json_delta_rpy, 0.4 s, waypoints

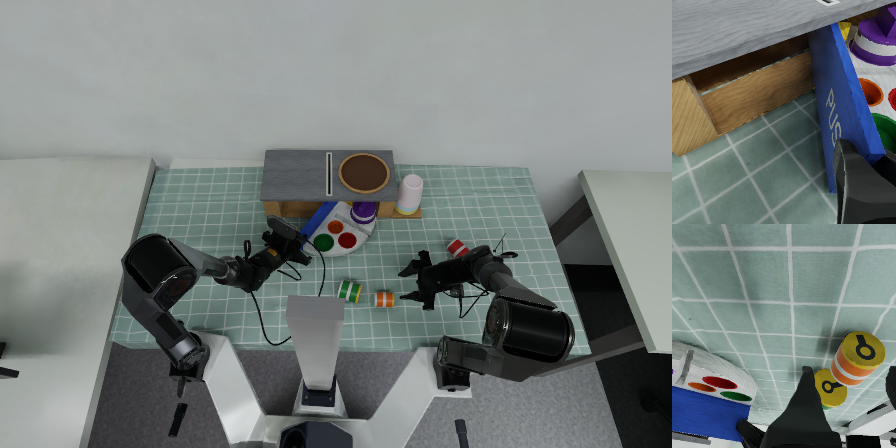R 178 -205 67, 8 57 -82, -99 -1 -11, 51. L 307 70 72, 72 -45 -53, -52 -85 0, 8. Camera -162 -24 914, 52 0 -85, 3 -100 2

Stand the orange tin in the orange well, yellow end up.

{"right": {"position": {"x": -22.9, "y": 10.5, "z": -8.7}, "rotation": {"roll": 2.6, "pitch": 6.4, "yaw": -1.8}, "grip": 0.51}, "left": {"position": {"x": -0.1, "y": -0.1, "z": 0.0}, "rotation": {"roll": 0.0, "pitch": 0.0, "yaw": 0.1}, "grip": 0.02}}
